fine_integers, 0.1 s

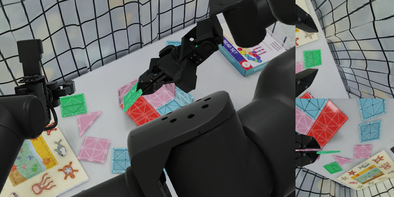R 457 25 111, 35 52 -77, 57 54 62, 6. L 553 238 161, 69 -33 -64, -43 -90 1, 87. Camera -108 381 872, 53 -36 -77, -56 -83 0
45683,2510,11089,10573,26282,9874,599,55328,23805,16050,26205,-5830,12263,8691

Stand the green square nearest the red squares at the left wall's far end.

46049,2479,10573,8199,26763,9163,0,55323,23803,16031,26197,-5835,12262,8802
